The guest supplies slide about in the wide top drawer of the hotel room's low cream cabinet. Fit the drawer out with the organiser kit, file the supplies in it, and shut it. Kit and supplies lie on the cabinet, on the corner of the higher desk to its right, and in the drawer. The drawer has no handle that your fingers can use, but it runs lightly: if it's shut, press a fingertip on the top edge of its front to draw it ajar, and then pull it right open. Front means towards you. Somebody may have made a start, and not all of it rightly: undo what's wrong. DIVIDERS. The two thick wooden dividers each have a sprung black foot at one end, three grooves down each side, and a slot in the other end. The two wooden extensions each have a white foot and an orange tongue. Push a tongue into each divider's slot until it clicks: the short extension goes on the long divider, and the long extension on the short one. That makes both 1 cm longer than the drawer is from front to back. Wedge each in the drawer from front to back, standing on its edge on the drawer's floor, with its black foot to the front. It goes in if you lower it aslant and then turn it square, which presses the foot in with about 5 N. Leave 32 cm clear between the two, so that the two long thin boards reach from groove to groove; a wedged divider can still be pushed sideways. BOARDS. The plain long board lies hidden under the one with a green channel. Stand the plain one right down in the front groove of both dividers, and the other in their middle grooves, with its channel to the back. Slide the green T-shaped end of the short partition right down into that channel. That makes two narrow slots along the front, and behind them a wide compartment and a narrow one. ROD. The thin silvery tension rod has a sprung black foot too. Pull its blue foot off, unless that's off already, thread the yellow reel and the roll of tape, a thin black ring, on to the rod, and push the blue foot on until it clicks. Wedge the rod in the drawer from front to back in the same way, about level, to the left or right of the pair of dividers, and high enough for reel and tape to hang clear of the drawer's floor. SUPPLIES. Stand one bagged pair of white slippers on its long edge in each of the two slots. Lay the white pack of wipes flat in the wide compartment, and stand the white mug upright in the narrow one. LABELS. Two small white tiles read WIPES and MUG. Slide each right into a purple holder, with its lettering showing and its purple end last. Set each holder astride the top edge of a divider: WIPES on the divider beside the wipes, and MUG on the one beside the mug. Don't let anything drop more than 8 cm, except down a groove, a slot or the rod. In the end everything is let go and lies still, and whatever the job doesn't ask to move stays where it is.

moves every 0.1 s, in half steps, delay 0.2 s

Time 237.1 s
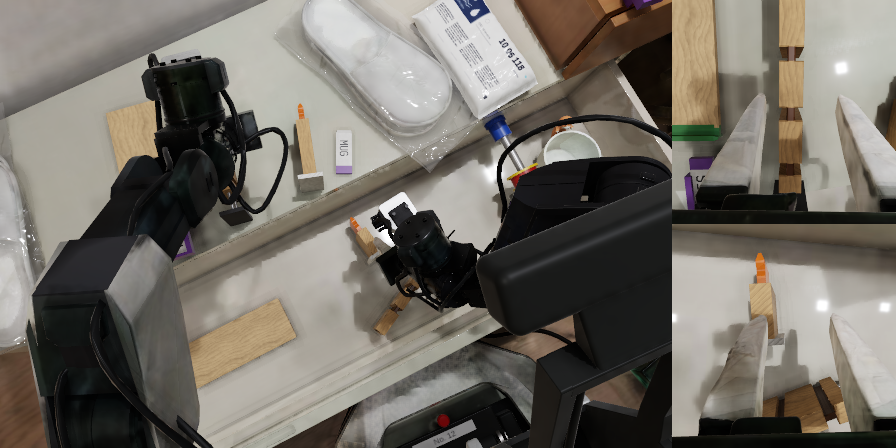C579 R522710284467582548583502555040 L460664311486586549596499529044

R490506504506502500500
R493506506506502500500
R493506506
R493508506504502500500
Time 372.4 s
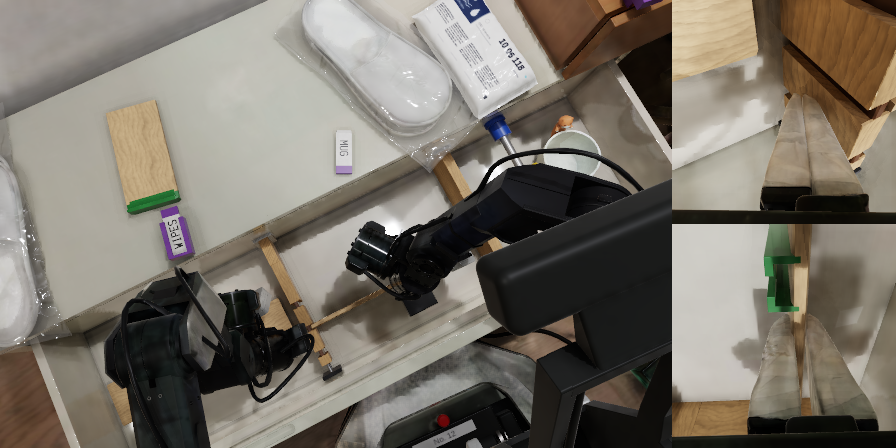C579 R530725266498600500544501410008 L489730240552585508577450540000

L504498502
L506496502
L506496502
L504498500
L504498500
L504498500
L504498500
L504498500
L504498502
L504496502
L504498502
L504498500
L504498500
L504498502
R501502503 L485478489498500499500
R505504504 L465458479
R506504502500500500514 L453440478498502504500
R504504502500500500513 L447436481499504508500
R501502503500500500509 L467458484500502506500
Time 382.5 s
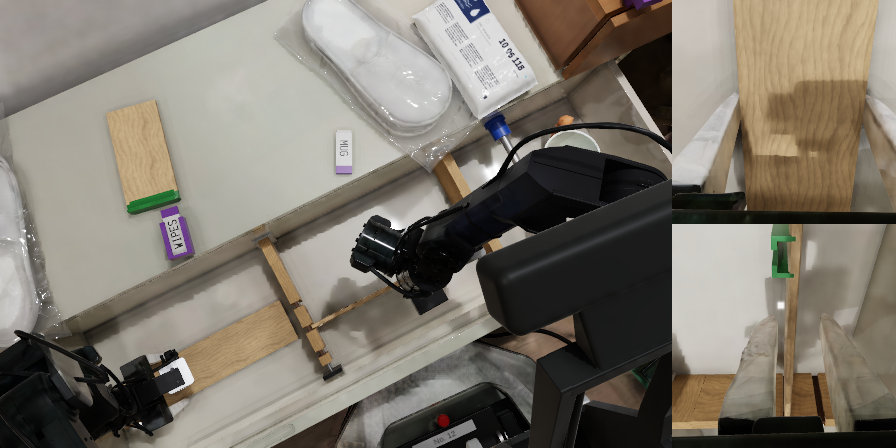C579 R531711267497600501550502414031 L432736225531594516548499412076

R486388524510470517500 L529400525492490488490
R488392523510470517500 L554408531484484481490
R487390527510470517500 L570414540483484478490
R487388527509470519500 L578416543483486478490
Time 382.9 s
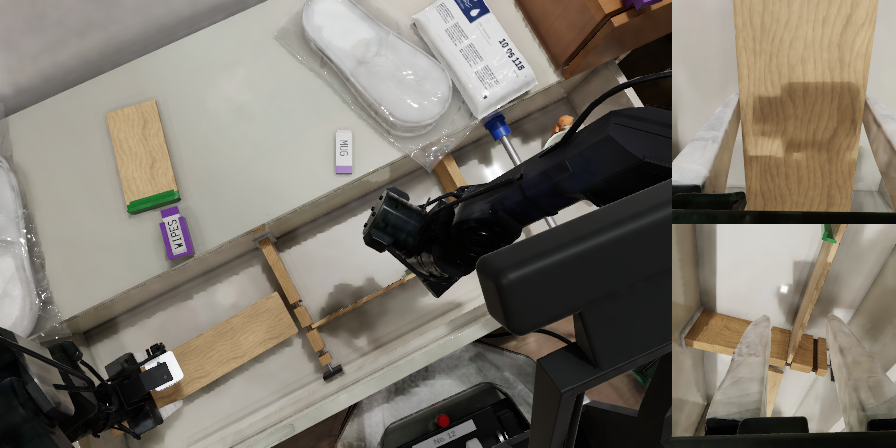C579 R528689273485599507567516427036 L435718227534593512552491415076

R488388525509470519500 L583422540481486477490
R488388523510472517500 L584426543481486477490
R486388523510472517500 L588430545484486476490
R486388524509470519500 L592434544484484476490
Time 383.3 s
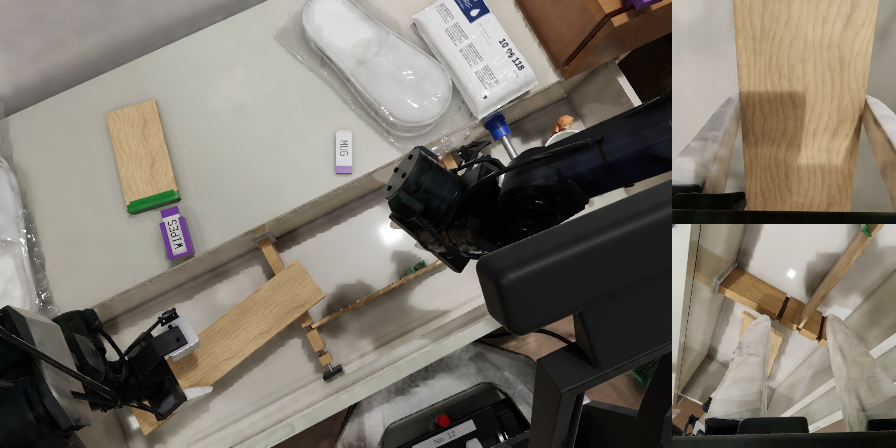C579 R525669279472595510578529445036 L451703234548588503560470426076

R482428523507480516500 L584444539487488479490
R480468518504488510500 L572452536490492483490
R481496509504490506500 L564458533490490483490
R490502504502494501500 L566458534490490483490
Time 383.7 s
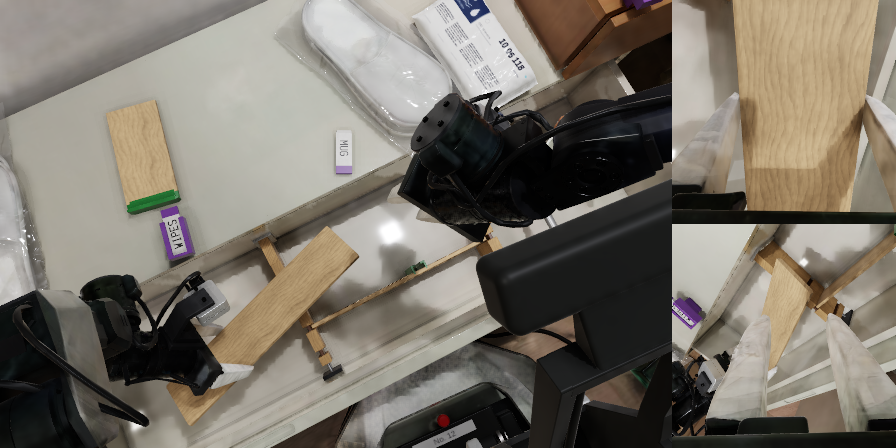C579 R522651284459591509583541462036 L468692241560580497562451439076

R495498502 L566458534488490482490
R497496501 L565458535490490483490
L565460537490490483490
L564458539489490480490
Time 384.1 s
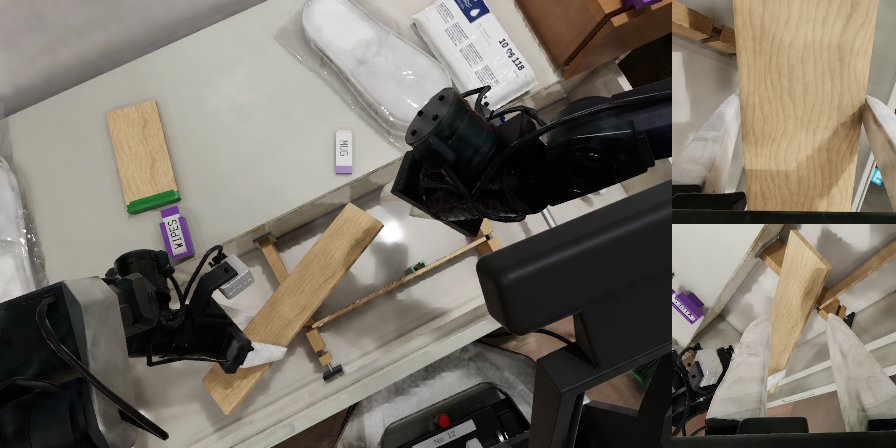C579 R521652284459591509583541464036 L479686246568573495562440449076

L562460538491490481490
L559462540488488482490
L561462542486488481490
L556464542490490483490
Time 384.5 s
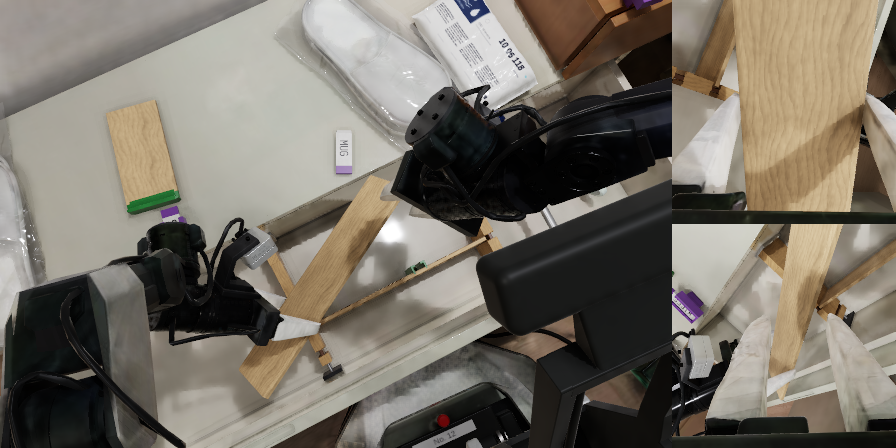C579 R521652284459591509584541464036 L492679254577564495558427464076

L553462544491490481490
L549462544489490480490
L543466543490490483490
L527476528494494489490
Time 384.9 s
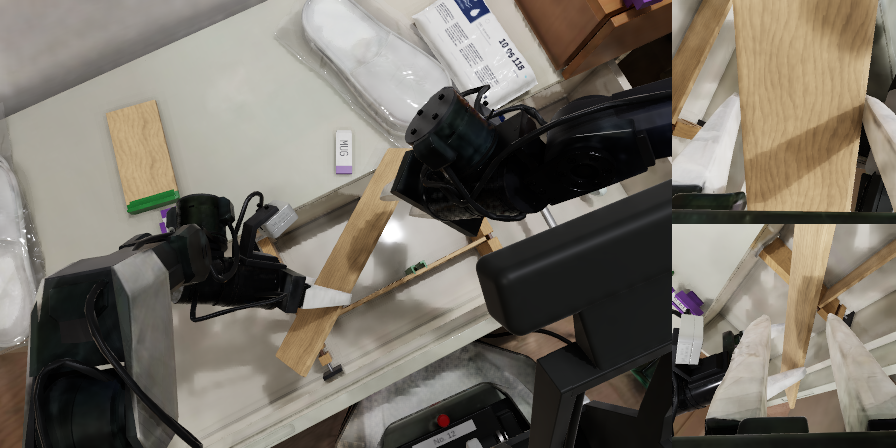C579 R521652284459591509584542464036 L502673262584554496552418476076

L521476524496496490490
L518476525494494489490
L518476525496496490490
L515480521497496492490
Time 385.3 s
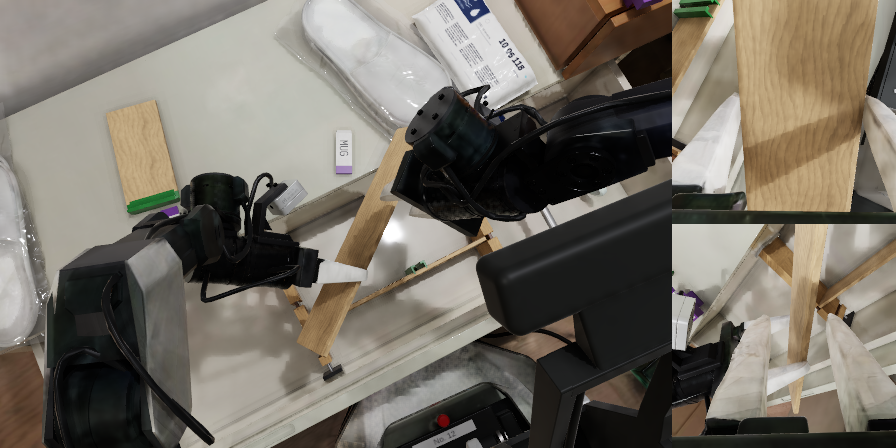C579 R521652284459591509584542464036 L506670268587549497548414484076

L514482519497496492490
L513482516499498493490
L512482513499498493490
L512482513499498493490
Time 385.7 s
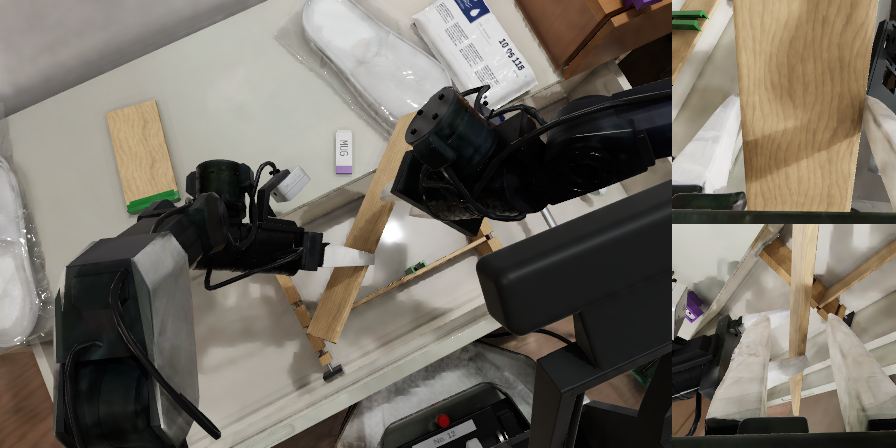C579 R521652284459591509584542464036 L508668271589546498545412488076

L512482513499496493490
L511484511499498493490
L506486507
L504490506
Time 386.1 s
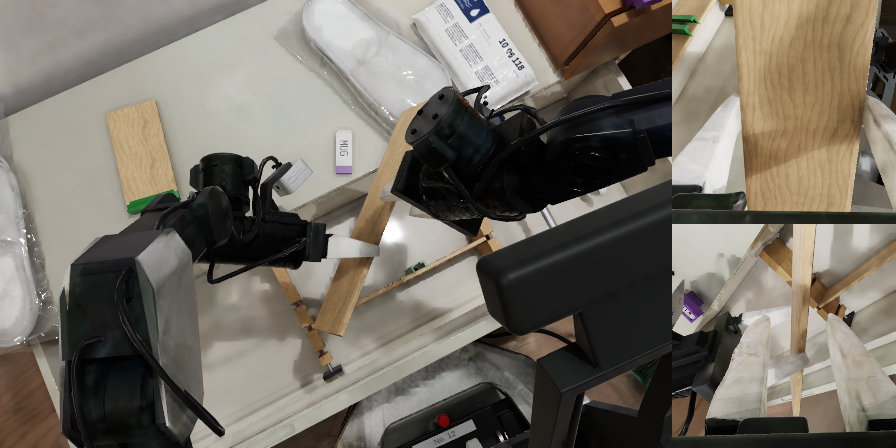C579 R521652284459591509584542464036 L509667273590544499543410491076

L504490502
L504490502
L504488502
L504488502
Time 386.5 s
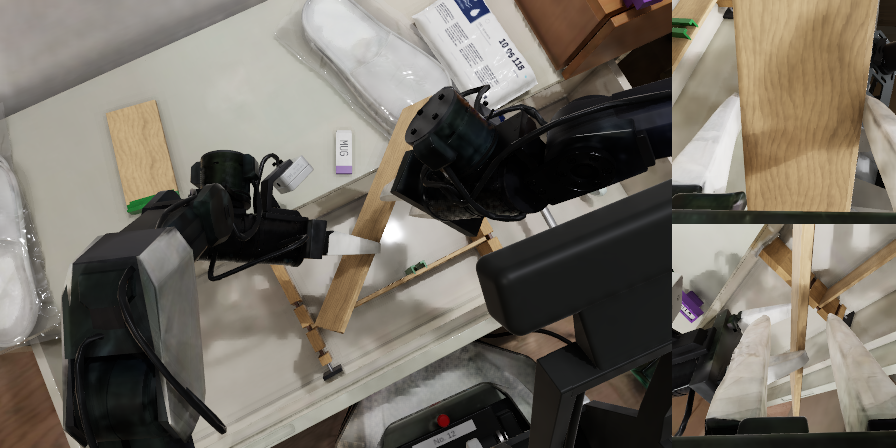C579 R521652284459591509584542464036 L509667273590543498543410491076

L503488503
L504488502
L504488502
L504490502
L504490502
L504488502
L504488502
L504490502
L504490502
L504488502
L504488502
L504490502
L504490502
L504488502
L504488502
L504490502
L504490502
L504488502
L504488502
R496522500501502503500 L504488502
R492538503500504504500 L504490502
R496548500 L504490502
R501534498 L501492503
R496524498 L502490501
R493520501499500502500 L504492502
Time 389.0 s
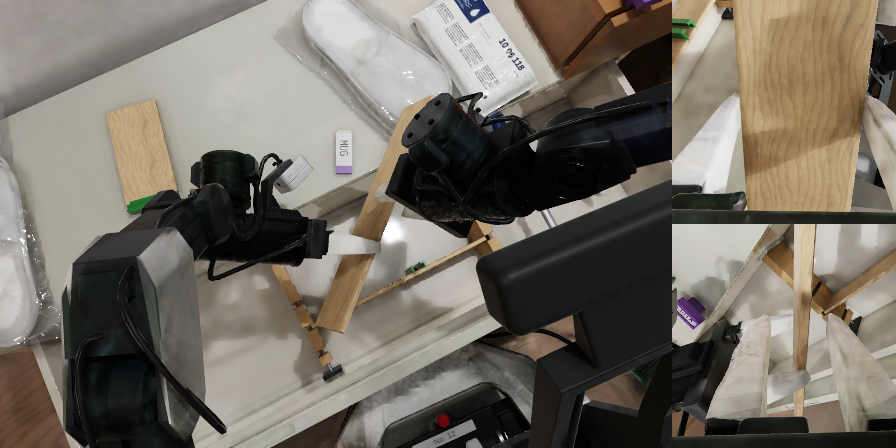C579 R519658285457590510582543463036 L509666273590543498542410491076

R493522501 L503492503
R496522500 L502492501
R496520498 L501492503
R496518500 L501492503
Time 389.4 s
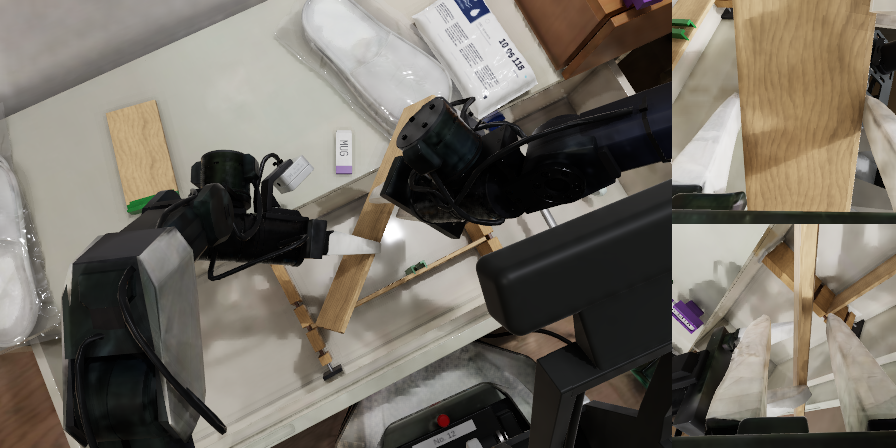C579 R518661285456589510582544463036 L509666273590543498542410491076

R495518502 L501492503
R495514502 L501492503
R496508500 L502492501
R497504501 L502494501
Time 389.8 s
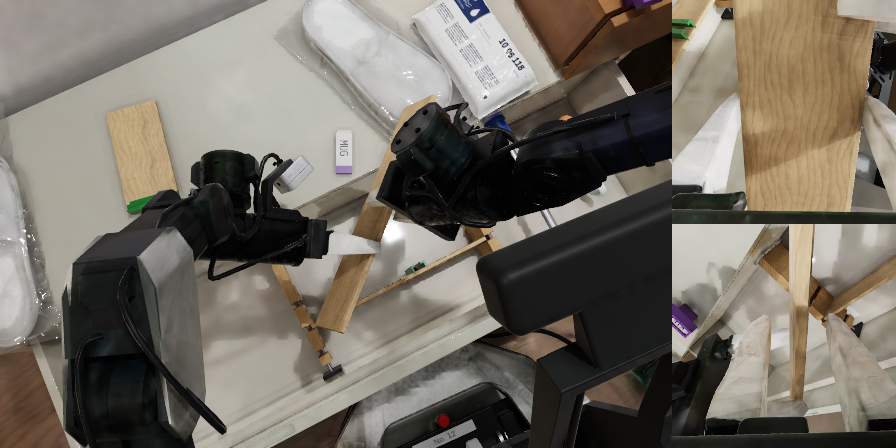C579 R517663285457590509582544463036 L510666273590543498542410491076

R499502502502502501464 L502494501
R499502502502502501464 L502496501
R500502500500500500480 L502496501
R498502499500500500493 L502496501
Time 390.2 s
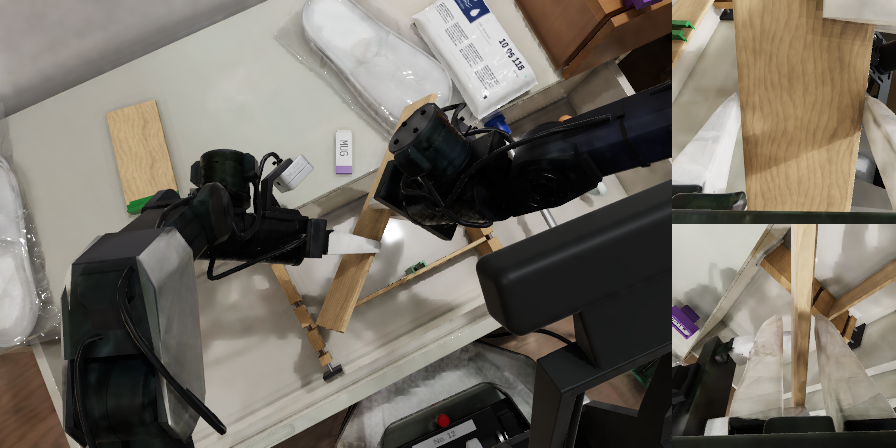C579 R517664285456589510582544463008 L509666273590543499542410490076

R498502499500500500493 L502496501
R500502500500500500493 L502496501
L502496501
L502496501
L502496501
L502496501
L502496501
L503496499
L503496499
hold
hold
L502496501
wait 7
L501498498500500500524
L500498500500500500524
L500500500500500500519
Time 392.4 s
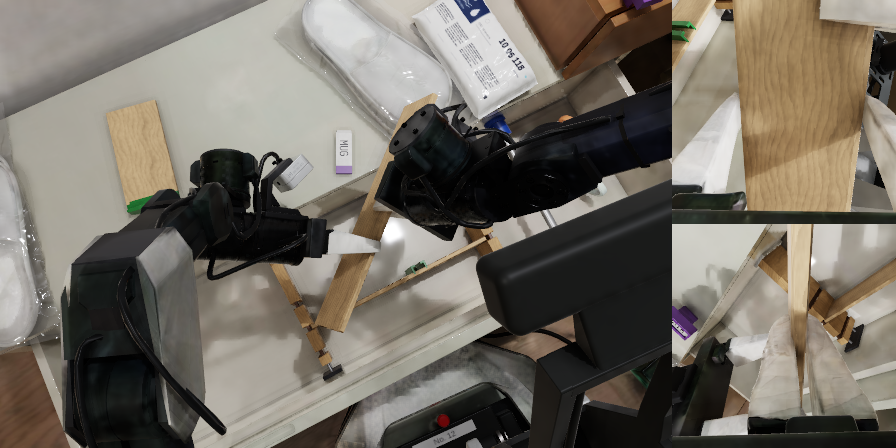C579 R517664285456589510582544463008 L509666273591542499542410490078

R502498496 L497510497
R501496498 L497512497
R501496498 L496512498
L496512498
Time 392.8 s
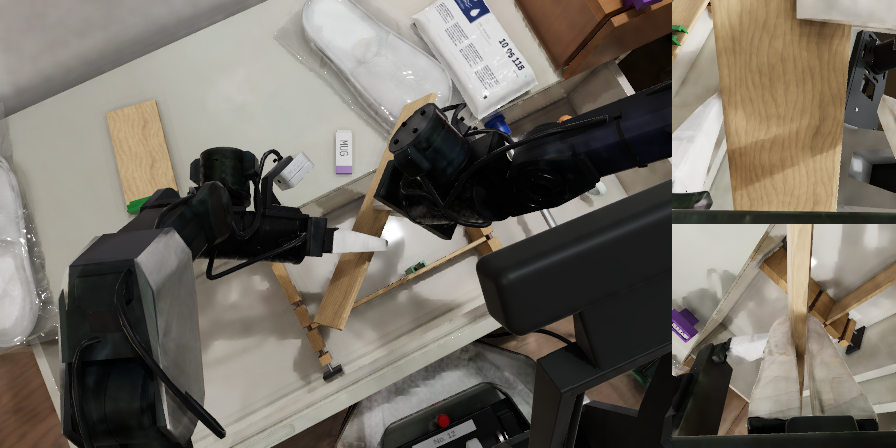C579 R517665286456589510582544463008 L510664274591541499540409489098

L468500498
L441488497
L436490502498496506500
R521506487496514490493 L447518493493490517500
R529500471489526485493 L457546478488488525500
R532508453488526482493 L463566463482484529500
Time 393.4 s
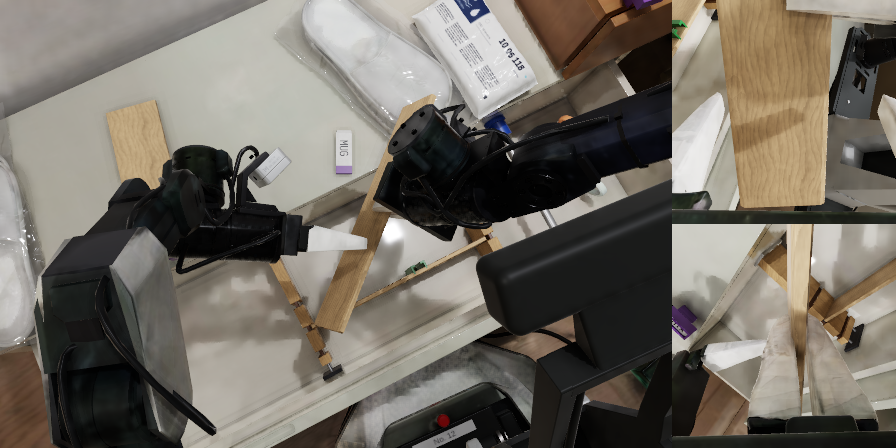C579 R518665285460591511581541459008 L502659273592540500540409491099

R531520450488526482493 L468576457478482532500
R529536449488524482493 L471576454478484532500
R530546448490522483493 L474572457482484529500
R523538460492514488493 L476556469486488524500
